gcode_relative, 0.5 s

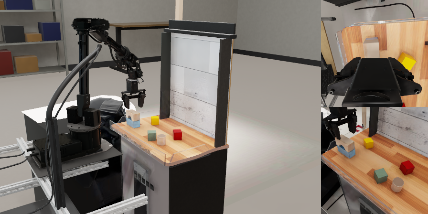R 253 136 86, -1 0 -100, 99 -10 -1, 49. Camera -335 -896 445, 54 79 -30, 82 -57 0

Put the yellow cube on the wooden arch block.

G91 G1 X49.7 Y-19.4 Z-11.5 A-0.1 B0.2 C-16.2 S49.2
